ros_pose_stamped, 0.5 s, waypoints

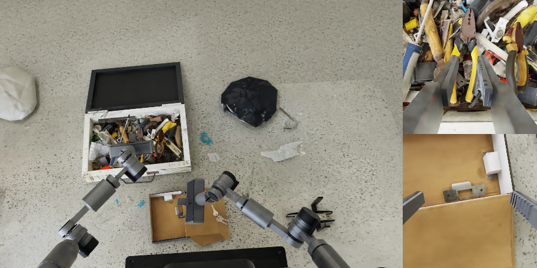R 383 82 94, 15 40 -91, 99 -8 13, 86. L 647 265 151, 56 2 -83, 6 -100 1, 19. Camera 15 8 1428, 46 -1 -89, -5 -100 -1
right_pose: {position: {x: 0.3833, y: 0.0816, z: 0.0936}, orientation: {x: -0.707, y: -0.673, z: -0.197, w: 0.093}}
right_gripper: {position: 0.0864}
left_pose: {position: {x: 0.6467, y: 0.2647, z: 0.1514}, orientation: {x: -0.956, y: -0.029, z: -0.291, w: 0.002}}
left_gripper: {position: 0.0193}

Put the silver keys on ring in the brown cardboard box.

right_pose: {position: {x: 0.3626, y: -0.0334, z: 0.0475}, orientation: {x: -0.882, y: -0.445, z: -0.111, w: 0.107}}
right_gripper: {position: 0.0862}
left_pose: {position: {x: 0.6470, y: 0.2646, z: 0.1517}, orientation: {x: -0.956, y: -0.029, z: -0.291, w: 0.002}}
left_gripper: {position: 0.0180}
